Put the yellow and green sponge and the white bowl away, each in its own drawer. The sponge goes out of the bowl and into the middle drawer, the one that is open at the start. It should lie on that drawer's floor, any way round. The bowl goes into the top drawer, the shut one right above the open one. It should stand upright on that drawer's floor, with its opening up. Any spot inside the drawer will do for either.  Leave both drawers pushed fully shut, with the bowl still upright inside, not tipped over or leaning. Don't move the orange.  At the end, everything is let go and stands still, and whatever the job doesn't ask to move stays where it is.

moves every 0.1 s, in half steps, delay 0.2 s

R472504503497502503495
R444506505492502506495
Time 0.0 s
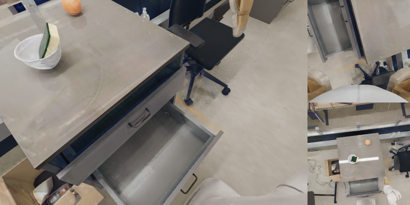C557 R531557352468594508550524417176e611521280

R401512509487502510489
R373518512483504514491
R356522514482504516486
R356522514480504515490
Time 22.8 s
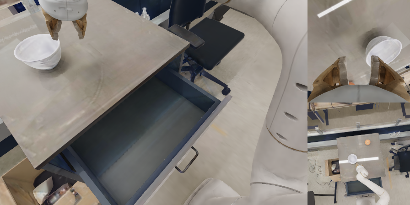C557 R435571356462590523587526541048e550532307

R474504515
R489506504
R498502499
hold
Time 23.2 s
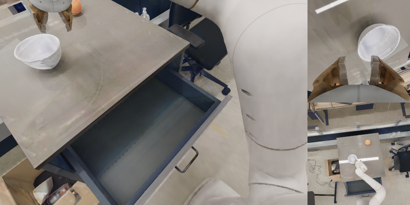C557 R428572360462590522586525544048e539537309

hold
R492522501
R483546502
R479564503500502500500
R481566505
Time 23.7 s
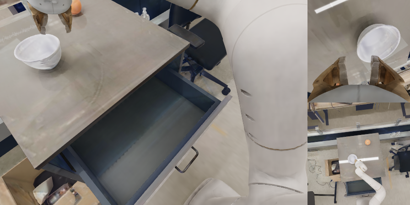C557 R426576360462590522586526545048e539537310

R485558503498500499493
R487548503498500499493
R493528502500500500460
R499510502500500500460
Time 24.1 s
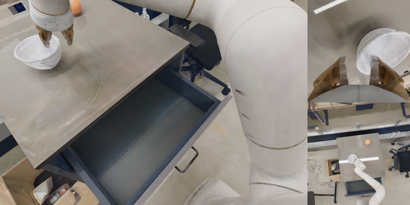C557 R422587361461590522586526544043e538539311

R500500500500500500472
R500500500500500500492
hold
hold
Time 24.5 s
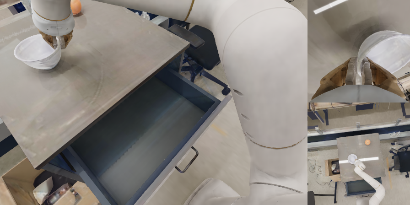C557 R422589361462590522586526544003e537539311

hold
R503470497
R505442494
R502426491
R502424491
R499454494
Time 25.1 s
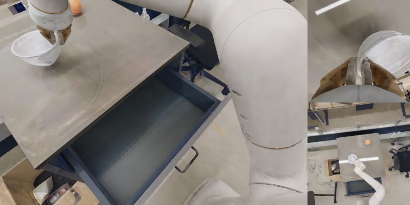C557 R424579360463590522586525544002e536539310

R497480497
R500494497
R501494498
R500494500
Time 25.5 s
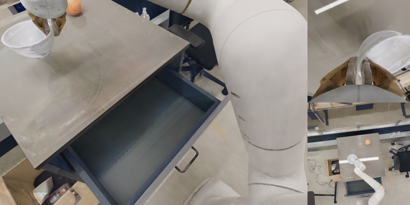C557 R424575360462590522586526544002e538538309

R498494499
R498494499
R498496499
R500496500
R500496500
R500496500
R498496499
R498496499
R500496500
R500496500
R500496500
R500496500
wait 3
R526498490500494500498
R552498481500488500498
R595492472500482500498
R622488466500476500498
R641486464502474501498
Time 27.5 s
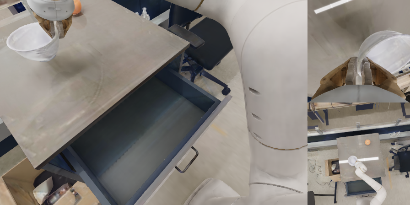C557 R432576355460590518582525552002e549534308

R641486464502474501498
R644486463500474500498
R643488462502474501498
R643490462502474501498
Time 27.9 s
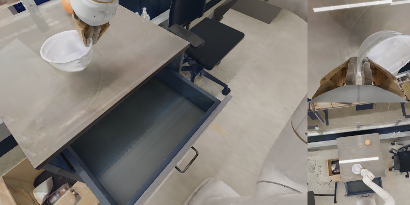C557 R463575345457590508567526570002e579526301

R644490461500474500498
R641492464500474500498
R640496462503474500498
R629526466503478500498
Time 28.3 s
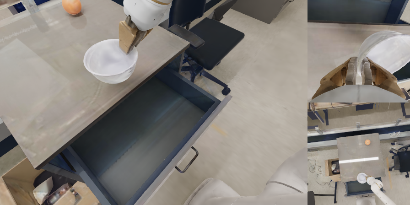C557 R490574336456590498549526583002e601522287

R618552467500482500498
R581590481498490499498
R543614492500496497498
R521630494
